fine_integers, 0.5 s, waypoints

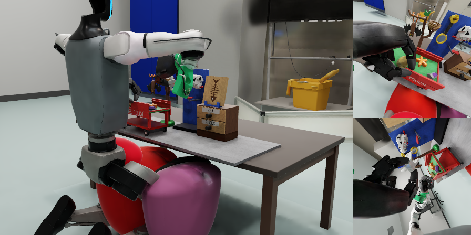R 277 -32 229, 71 51 -49, -67 70 -25, 25, tips 4 70 132, 2 104 125, -42 41 60. L 240 164 138, 5 -53 -84, -98 15 -16, 4, tips 7 -82 125, 3 -94 122, -42 -40 59. Camera -521 -933 352, 66 72 -20, 74 -67 0
27710,-3165,22873,-9143,18770,2046,2491,426,7002,13172,166,10405,12536,-4217,4132,5970,23976,16375,13807,17492,-21254,6655,364,726,-8154,12491,341,-9353,12154,-4232,-4044,5903

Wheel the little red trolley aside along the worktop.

27708,-3169,22855,-9145,18783,2040,0,426,7005,13169,154,10442,12548,-4217,4132,5969,23939,16641,13908,17580,-21328,6567,2461,663,-7847,12620,312,-9454,12201,-4232,-4044,5901
